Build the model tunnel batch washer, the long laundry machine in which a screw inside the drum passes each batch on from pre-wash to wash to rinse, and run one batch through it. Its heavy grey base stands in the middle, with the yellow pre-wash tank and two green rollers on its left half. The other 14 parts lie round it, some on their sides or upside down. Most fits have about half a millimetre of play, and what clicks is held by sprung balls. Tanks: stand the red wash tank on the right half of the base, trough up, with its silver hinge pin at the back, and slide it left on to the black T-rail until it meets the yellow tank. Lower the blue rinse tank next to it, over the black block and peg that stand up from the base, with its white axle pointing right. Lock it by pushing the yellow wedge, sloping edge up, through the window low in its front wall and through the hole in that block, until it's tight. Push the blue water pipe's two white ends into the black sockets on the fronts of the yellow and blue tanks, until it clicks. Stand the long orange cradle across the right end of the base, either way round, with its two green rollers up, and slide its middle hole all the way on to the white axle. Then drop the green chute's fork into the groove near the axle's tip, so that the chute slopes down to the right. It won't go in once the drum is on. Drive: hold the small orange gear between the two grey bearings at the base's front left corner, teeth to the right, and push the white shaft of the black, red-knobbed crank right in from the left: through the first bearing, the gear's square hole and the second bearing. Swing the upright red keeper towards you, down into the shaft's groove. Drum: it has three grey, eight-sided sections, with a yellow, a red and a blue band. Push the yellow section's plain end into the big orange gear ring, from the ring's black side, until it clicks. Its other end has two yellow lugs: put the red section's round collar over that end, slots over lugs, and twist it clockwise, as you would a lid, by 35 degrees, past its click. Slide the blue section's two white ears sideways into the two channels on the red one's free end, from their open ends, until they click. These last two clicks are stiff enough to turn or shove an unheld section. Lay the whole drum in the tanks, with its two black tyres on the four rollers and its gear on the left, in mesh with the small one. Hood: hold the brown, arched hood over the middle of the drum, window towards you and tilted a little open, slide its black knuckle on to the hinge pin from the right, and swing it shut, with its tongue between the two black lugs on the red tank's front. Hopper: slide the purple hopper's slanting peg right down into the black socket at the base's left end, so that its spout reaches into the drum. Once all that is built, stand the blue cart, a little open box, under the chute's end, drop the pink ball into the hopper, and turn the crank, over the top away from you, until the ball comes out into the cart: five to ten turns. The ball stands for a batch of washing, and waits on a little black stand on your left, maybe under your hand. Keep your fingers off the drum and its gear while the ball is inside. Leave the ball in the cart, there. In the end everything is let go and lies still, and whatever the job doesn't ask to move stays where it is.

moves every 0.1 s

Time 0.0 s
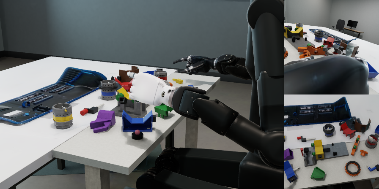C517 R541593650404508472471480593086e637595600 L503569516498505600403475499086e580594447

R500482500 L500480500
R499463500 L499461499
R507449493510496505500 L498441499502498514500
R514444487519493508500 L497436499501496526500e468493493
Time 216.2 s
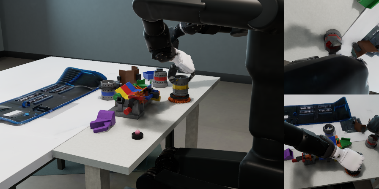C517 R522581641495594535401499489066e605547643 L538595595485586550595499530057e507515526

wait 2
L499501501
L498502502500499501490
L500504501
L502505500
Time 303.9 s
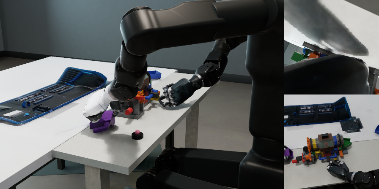C517 R516610581422546542472535411000e591557630 L470605532520577561404504527049e501527460

R497498503 L500501500500500500460
R497498503 L501501500500500500460
R498498503 L501501500500500500460
R498498503
R498499503
R497498503
R498498503
R498499503
R498498503
R497498503
R497498503
R498498503
R498498503
R497498503
R498498503
R498498503
R497498503
R514497496 L501483499499500499490
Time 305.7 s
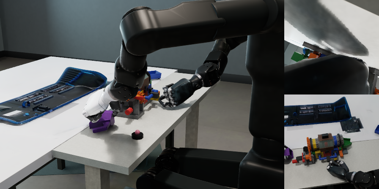C517 R516610581422546543471535411000e591557630 L470605532520577561404504527050e501526460

R530496488 L502465498
R546494477496497499500 L509446503506503492490
R556494468491493496500 L515437506512505486490
R543477467483488497540 L522439509515508478490e510465481
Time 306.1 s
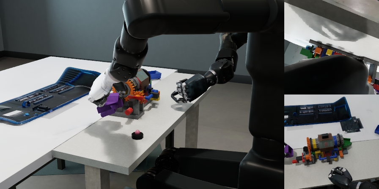C517 R529604573420547537474529408007e595558633 L478588534537566565408519533050e503516454

R527460466477485499540 L529445511516511472490e508474487
R512450471476485504540e517491515 L532455511515515471490
R506448472478485506533e516497510 L534464511515517471490
R502451475479486507521 L534470510515519472490
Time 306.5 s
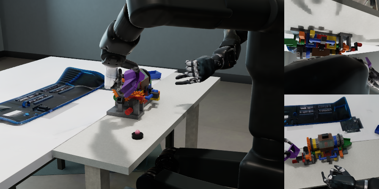C517 R532583562412547504494498400058e600555637 L493570539573528563433545559050e504512453

R500452474480486509509 L535474511515521472490
R497452474482486511500e503511495 L536481511515522474490
R495452474483486511500e501518490 L535484511515522477490
R496463477484489509500 L529489509513519482490
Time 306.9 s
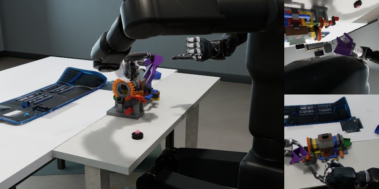C517 R529562553407530478515475404062e601556637 L507561543591488538471547583050e500520460

R498473479488490507500 L523492508511516486490e496532518
R501487485493494503500 L513497505506509492490e499522509
R504497491497497500500e502511494 L505501501502503496490
R505501494e505510496 L502502498
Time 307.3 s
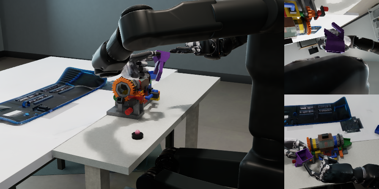C517 R527556550407523471521469407062e599558634 L512559545593476527485542589050e499527464

R506503494
R507504493
R507503493
R505502496
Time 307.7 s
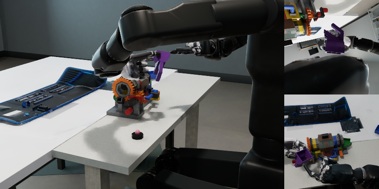C517 R528556549407523471521468408062e599560634 L512559545593476526486542589050e499527464

R503501497
R502501498
hold
hold
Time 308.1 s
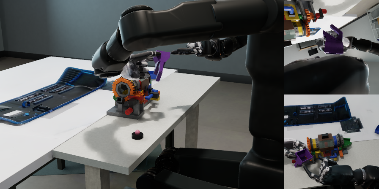C517 R529557549408524470522467408062e599560633 L512559545593476526486542589050e499527464

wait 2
R493502497
R487503495
R484503495e496514487
R486502496e500516487
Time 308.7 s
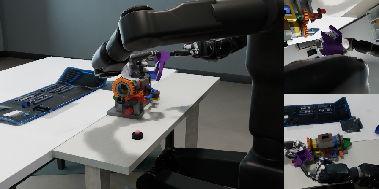C517 R525558547408524468523468408062e598562631 L512559545593476526486542589050e499527464

R490501498500501500500
R492503498
R492501498e500509492
R491501498e500512490
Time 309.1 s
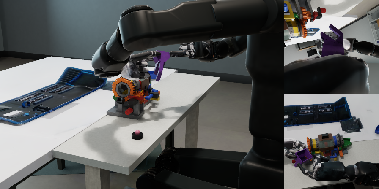C517 R522558546408524469523469408062e597565628 L512559545593476526486542589050e499527464

R492502498
R493503499
R496501500
R498499501
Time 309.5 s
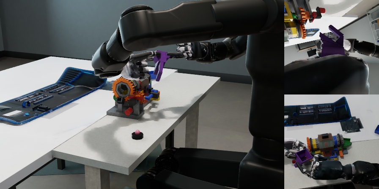C517 R520559545408525469523468408062e597567626 L512559545593476526486542589050e499527464

R498499501500501501460
R498499501500501501460
R499499501500500501460
R499499501500500501460
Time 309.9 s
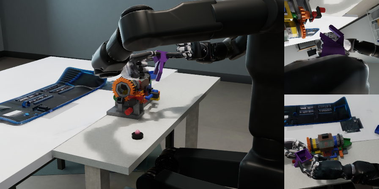C517 R520559545408524469523468408051e597567626 L512559545593476526486542589050e499527464

R499500501500500500460
hold
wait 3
L500500500500500500523
L500500500500500500523
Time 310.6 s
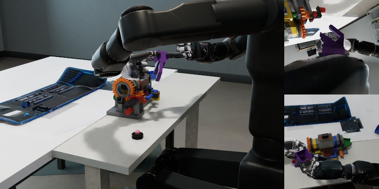C517 R520559545408524469523468408051e597567626 L512559545593476526486542589055e499527464

L500500500500500500518
L500500500500500500505
hold
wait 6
L484505495
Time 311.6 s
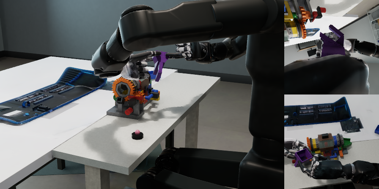C517 R520560545408524469522468408051e597567626 L512559545593476526486542589062e499527464

L468510490499500500500
L452516485497493508500
L446519482496487515500
R485501495502503499490e491504489 L444516476495486524475e504500486
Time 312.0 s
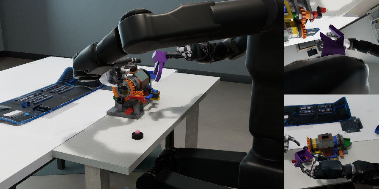C517 R520560545408524469522468408051e597567626 L495564540593485534475544586062e499529466

R470501489503505498490e479502481 L443514472494486530475e504495482
R457502483508512495490 L442511472496487533489
R451502480513517493490 L444513469494490534500
R450500479516519492490 L450513470492493532500
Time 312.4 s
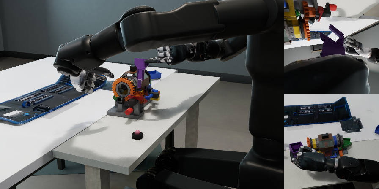C517 R502565543408538495498481402051e584566615 L471573526581535548442531575042e501527460

R449502479518521490490 L454512472492495529500
R453506482518520490490 L474505484496498516500e502505494
R457508483516518491490 L491498497501498505500
R471512493509510495490e473478472
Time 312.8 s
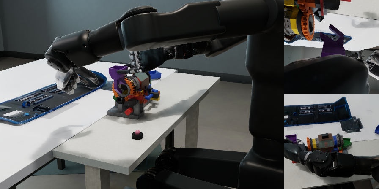C517 R484571541418549530469507405051e568559600 L462575521570553548434522572042e501527459

R484513500503503499490e488485493
R494513510 L498500498
R501513514 L498500499e502510497
R503509509 L500500500e502509497
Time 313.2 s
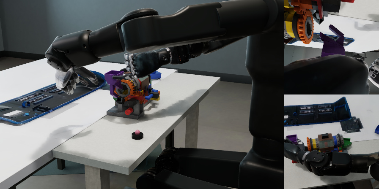C517 R481575543419548533467509406051e566556599 L461574521569554548434522572042e501528458

R501504505
L501501499
hold
hold
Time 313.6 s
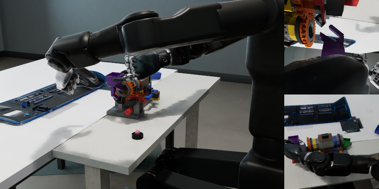C517 R482576543419548533467509406051e567557599 L461575521569553549433521571042e502529458

hold
hold
hold
hold
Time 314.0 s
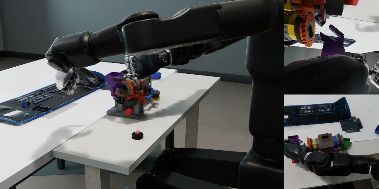C517 R482576543419548533467509406051e567557600 L461575521569553548433522571042e502529458

R499500502501499500490
R499499504503500500490
R500503506
R502504506501500500490
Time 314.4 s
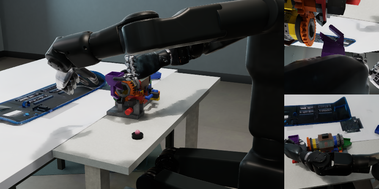C517 R482576544418547533467510406051e567557600 L461575521569553548433522571042e502529458

R503506506e501496508
R502506507e501495508
R501505506
R500501505
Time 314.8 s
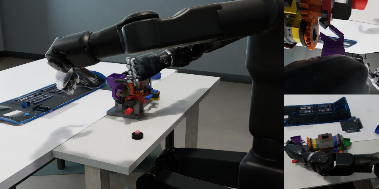C517 R482578546418547534467511406051e568556602 L461575521569553548434522571042e502529458

R501502504
R501502503
R502503504
R502504505
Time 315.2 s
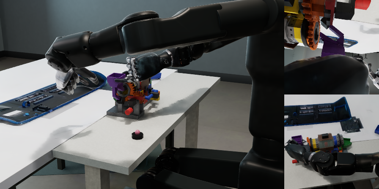C517 R483578547418547534468511406051e568556603 L461575521569553548434522571042e502529458

R502503504
R501502502
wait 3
R501503503
R502505505500500499490
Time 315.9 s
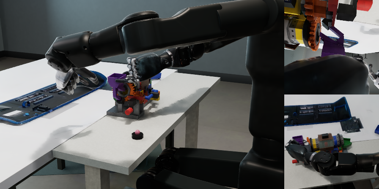C517 R483579548418547533468511406051e568556604 L461575521569553548434522571042e502529458

R502504505
R502504506
R502505507
R503506509
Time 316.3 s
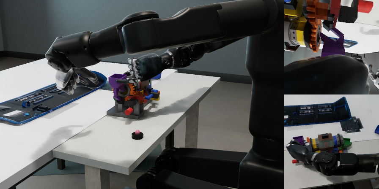C517 R484579549418547532469510405051e569557605 L461575521569553548434522571042e502529458

R503507510
R501507510
R500506509
R500506508
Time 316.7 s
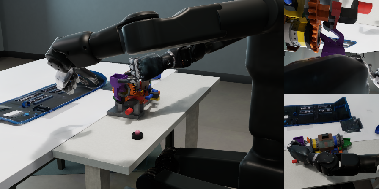C517 R485579549417547531470509405051e570557606 L461575521569553548434522571042e502529458

R500506508
R500506508502502499490
R500506508502502499490
R500505508
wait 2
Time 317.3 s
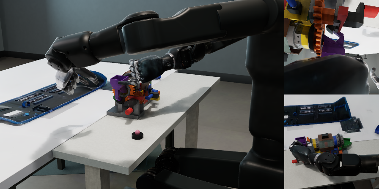C517 R485581551418547533469511406051e571557607 L461575521569553548434522571042e502529458

hold
R499499499500500500529
R499499499500500500529
R500500499500500500520
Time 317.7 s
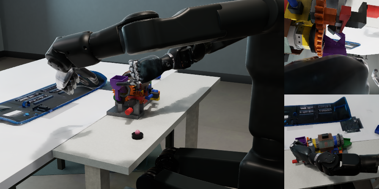C517 R484582552419547534468511406067e571557607 L461575521569553548434522571042e502529458

R501498496499499500506
R501498497
R501499497
R501500498
R501500498
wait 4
R517490494
R533479488
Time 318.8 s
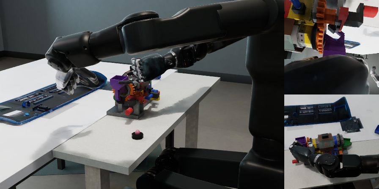C517 R489578550419547534467511406070e572558608 L461575521569553548434522571042e502529458

R539477506488504500511
R536479529477509501511
R527491559472517499507
R521502574471522497500
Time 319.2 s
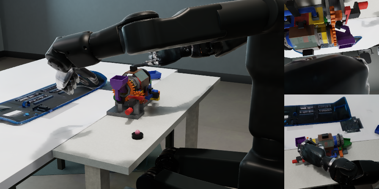C517 R501570561422556529455482413078e582564616 L461575521569553548434522571042e502529458

R519508577471526497500
R520510572471528497500
R520512566470529498500
R518512562470529499500e537537482
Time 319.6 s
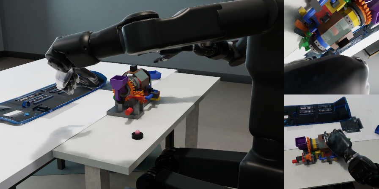C517 R506570585433567531430456444078e596572620 L461575521569553548434522571042e502529458

R517514561469529499500e531537473
R517517558468529499500
R515518555468529500500
R513515555469529502500e503519469
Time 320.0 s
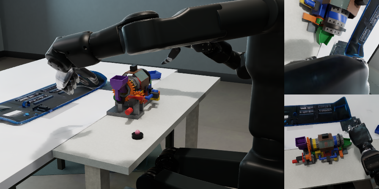C517 R513574611444579525418443498078e605583612 L461575521569553548434522571042e502529458

R510512557470528502500e494514468
R509514556469527502500
R508516556469525501500
R508514560471524501500e477491495
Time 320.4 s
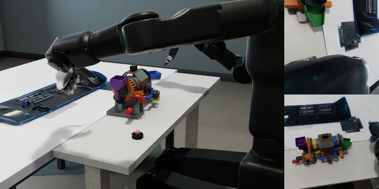C517 R518581638450586508432454557078e601585605 L461575521569553548434522571042e502529458

R506510563473522501500e473485501
R505514560472519501500
R503515561472516502500
R504514566473515502500
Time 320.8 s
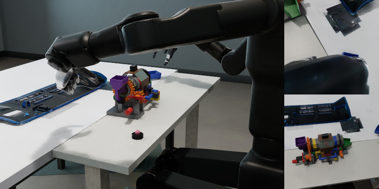C517 R520588658449585488447480582078e593579609 L461575521569553548434522571042e502529458

R501520563478514503500e478466524
R497525557482512505500e478464522
R486529525488505504500
R480529501495501501500
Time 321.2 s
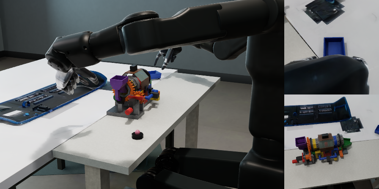C517 R519600679442578477462500593078e586567618 L461575521569553548434522571042e502529458

R485516494
R492506493
R497500498
R498499499
